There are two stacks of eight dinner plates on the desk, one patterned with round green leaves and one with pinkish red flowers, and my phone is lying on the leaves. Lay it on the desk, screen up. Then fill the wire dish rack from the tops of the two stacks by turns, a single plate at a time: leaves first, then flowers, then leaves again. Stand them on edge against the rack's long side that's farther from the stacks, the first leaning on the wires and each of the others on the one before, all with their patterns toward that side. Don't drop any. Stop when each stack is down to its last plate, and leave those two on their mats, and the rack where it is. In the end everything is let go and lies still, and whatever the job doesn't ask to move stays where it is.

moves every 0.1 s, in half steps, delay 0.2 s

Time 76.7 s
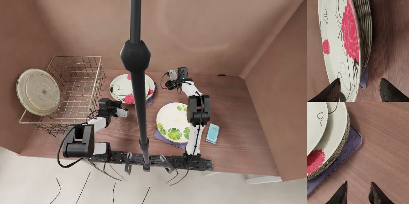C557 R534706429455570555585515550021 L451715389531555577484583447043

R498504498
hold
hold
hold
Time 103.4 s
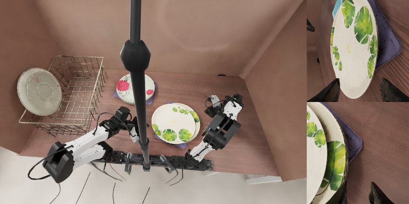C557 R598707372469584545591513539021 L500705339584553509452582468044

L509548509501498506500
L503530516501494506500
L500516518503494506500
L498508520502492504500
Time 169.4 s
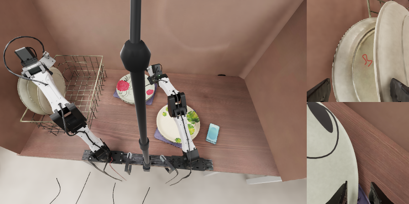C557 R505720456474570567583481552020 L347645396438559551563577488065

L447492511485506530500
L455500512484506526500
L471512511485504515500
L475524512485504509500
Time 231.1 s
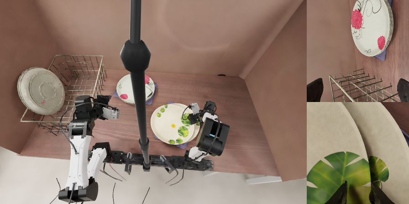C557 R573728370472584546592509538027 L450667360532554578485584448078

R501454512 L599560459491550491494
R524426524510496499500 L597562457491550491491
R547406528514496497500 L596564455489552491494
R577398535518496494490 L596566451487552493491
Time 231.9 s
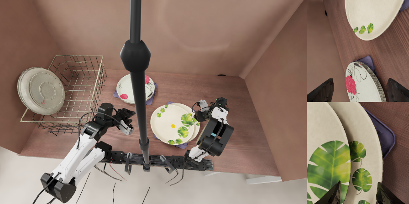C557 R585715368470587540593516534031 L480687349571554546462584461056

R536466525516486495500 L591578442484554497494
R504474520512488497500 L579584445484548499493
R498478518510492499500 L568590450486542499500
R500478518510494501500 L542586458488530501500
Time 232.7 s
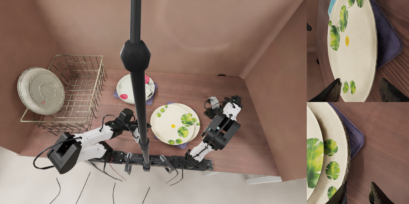C557 R597709371470585543591513539021 L502711341584553512452583472042

L504522480492508503500
L504512482494508501500
L504510482494508501500
L504510482494508503500
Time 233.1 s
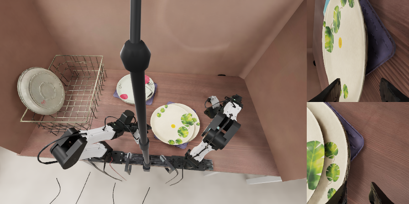C557 R597709372469584544591513539021 L503715341584554511451582471042

L505510484494506503500
L505506486496506500500
L503504490
L501502494
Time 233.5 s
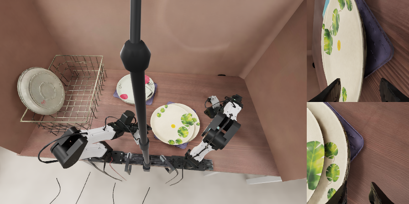C557 R597709372469584544591513539021 L503716340584554509450582471042

hold
hold
hold
hold
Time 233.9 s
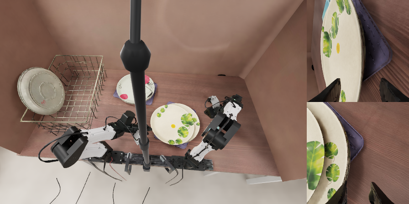C557 R597709372469584544591513539021 L503716339584554507450582471042

L518510502
L536518503
L547528506
L548528516496492504500
L550524524498488504500
L557512531502488500500
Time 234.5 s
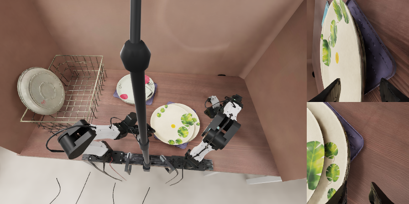C557 R597709372469584544591513539021 L509720337584553503449582474042

L545496534504488498500
L527490530502488500500
L514468527504488498460
L512452525504490498460
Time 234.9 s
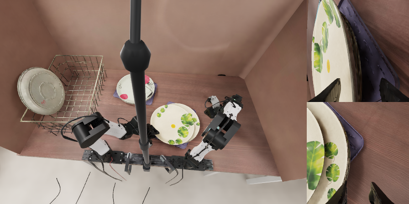C557 R597709372469584544591513539021 L515725337583555502447580472042

L510452525506490495482
L499484514502492500500
L501456516502492500500
L501420516502492500500
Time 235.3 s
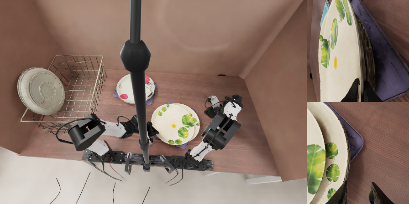C557 R597709372469584544591513539021 L517720338584554504449581472004

L506388518504492498497
L512372523507492493497
L521390528511492487497
L525408532516494482497
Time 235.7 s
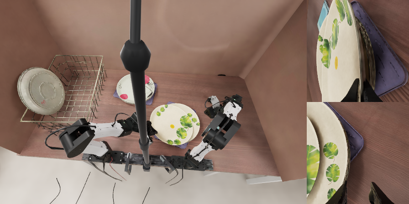C557 R597709372469584544591513539021 L514714336580560501443576468004

L525426528516496482497
L522434524515496485497
L522434524515496485497
L522434524515496483497
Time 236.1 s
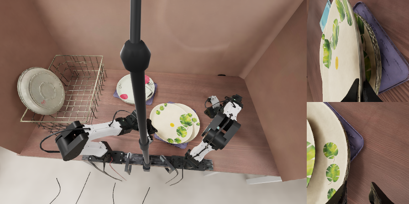C557 R597709372469584544591513539021 L514710337579561502443575467004

L518442522513496485497
L511462515509498489497
L505482510504498496497
L502496504
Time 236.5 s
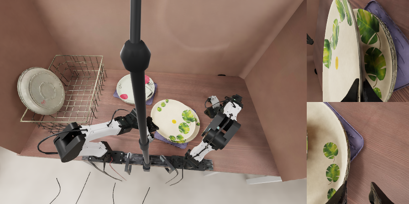C557 R597709372469584544591513539021 L516703339583556506448580470004

hold
hold
hold
hold
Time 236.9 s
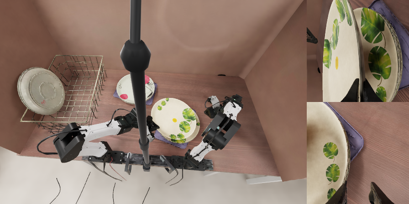C557 R597709372469584544591513539021 L517702340583555507449581470004

hold
L483486510500494498497
L466476519500486498497
L435454532500474496497
L414440548498464496497
L401432557497456494497
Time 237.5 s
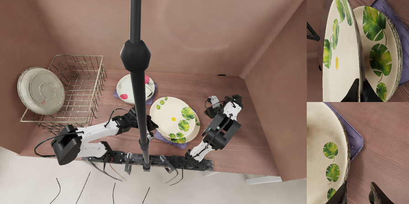C557 R597709372469584544591513539021 L514699341583554510451581469004

L397424561497454494497
L395424560497454494497
L395424558497456494497
L398426551497458492497
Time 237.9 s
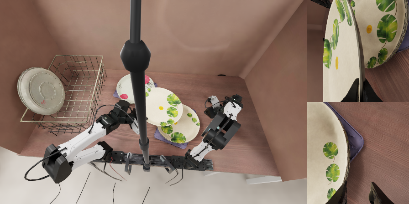C557 R597709372469584544591513539021 L496687350579553531462582456004

L400426549497460492497
L400426547497462490497
L402428547497464490497
L404430545495466492497
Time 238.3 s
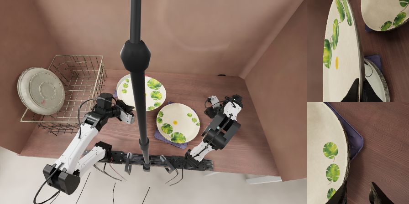C557 R597709372469584544591513539021 L477674360568551553480582447004

L406434547495466492497
L412446546493466493497
L416454544493464493497
R483500516502500498500 L425466537491462491497
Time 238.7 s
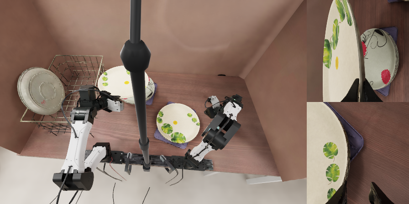C557 R597709372469584544591513539021 L458660369553549570498582443004

R468498529504498498500 L427474535491458489497
R438496552508498497500 L429486533489452489497
R417496564508498497500 L429496533487446489497
R398498567508500499500 L429504533487444489497
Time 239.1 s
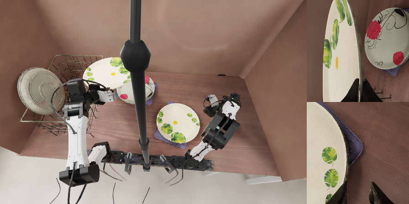C557 R595708376470584546591510541021 L446651375538547580512583446004

R391498566506502501500 L429504533487440491497
R391496566506506501500 L432508528489440491497
R396496568506506499500 L434510526489440491497
R400500569504508500500 L438514524489438491497
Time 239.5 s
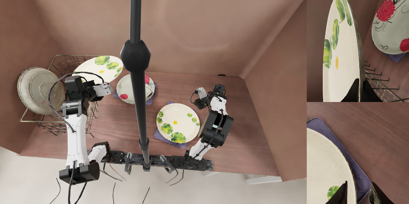C557 R579707391470581551588503548021 L437648379518548586530580449004

R404504575504508500500 L440516523489438491497
R409502584506508497500 L438518522489436491497
R410494588508508495500 L436518520491436493497
R410492590510506495500 L429518518489434491497
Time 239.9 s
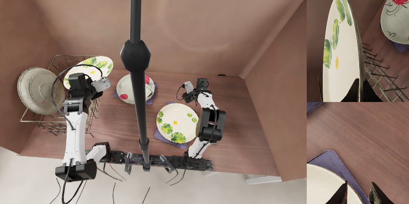C557 R561707404470578554587499550021 L431648382498551586547576456004

R410490592512506495500 L427520517489436489497
R410492592512506495500 L425522515487438485497
R410492594513504493500 L425526513484440481497
R408490595513504493500 L421528515484444475497
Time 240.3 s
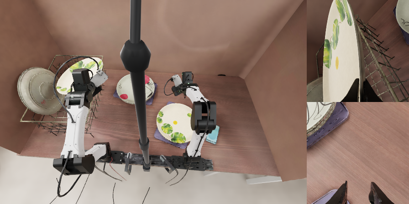C557 R544706419471576558585493552021 L423649385478555581563571469004

R410490594513504493500 L413528516484446473497
R410494592514504495500 L411532514483454467497
R414502588512504495500 L417534515482462461497
R423522577510504495500 L425536517482472455497
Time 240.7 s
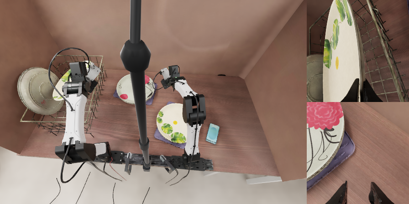C557 R526705436471572563583487554021 L413650388468564569578559482004

R430538571508504495500 L434538522484480451497
R445552555504506496500 L440540523486486451497
R456558544502506496500 L446540523488488451497
R469552533500506498500 L456538520488492455497
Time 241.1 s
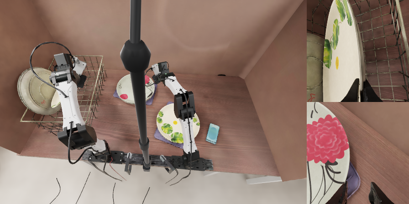C557 R512709449471569566582482554021 L399652390471576558591540493004

R474544528 L464536519490494461497
R480532522 L473532514491496469497
R483526516 L479532510492496473497
R487516509 L488530505492498481497
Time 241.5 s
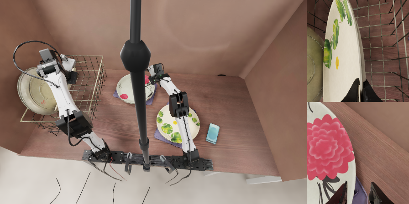C557 R507718455473570566583482553021 L391654393484583554598521498004

R490508505 L494528503493498487497
R494504503 L498528498491498489497
R494502501 L496530496491498491497
R494504501 L496532496491498491497
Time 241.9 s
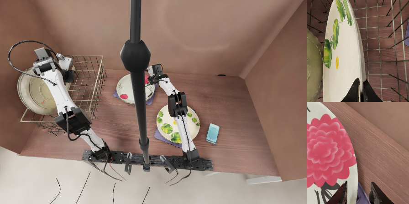C557 R505720456473570566583482553021 L389654395489583554599515498004

R494504501 L494534497489498491497
R496504500 L496532496489498493497
R498502502 L496526498491500495497
R500502502 L498512498
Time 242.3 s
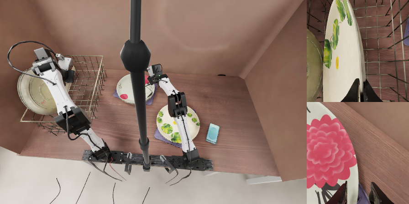C557 R505720456474570567583481552021 L389656394490584553599512499004

L500506496
L502506498
L504506498
L504504498
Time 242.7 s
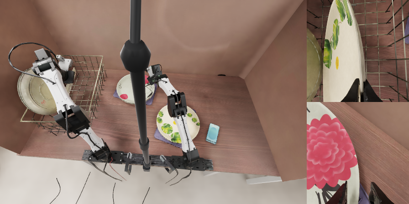C557 R505720456474570567584481552021 L388658394491586551599511499004

L502504498
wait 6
L490508501502500498497
L478516502501500494497
L470520503501500494497
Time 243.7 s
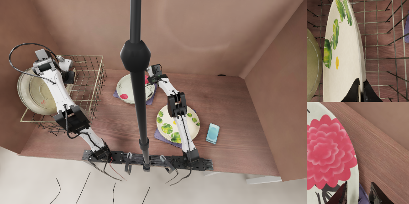C557 R505720456474570567584481552021 L388659394492586550599510499004

L468520507501500494497
L475520510501502494497
L481518510501502494497
L487510509
